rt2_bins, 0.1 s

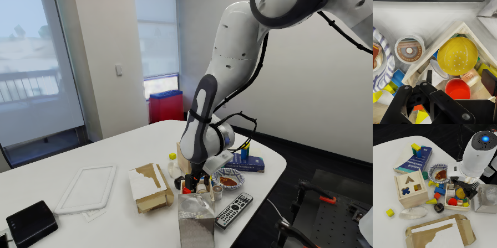R 538 -6 73, 1 -2 -100, 10 100 -2, 75. Camera 155 518 612, 60 -71 -37, -77 -63 -4

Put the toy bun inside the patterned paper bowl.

0 128 128 128 128 128 128 38
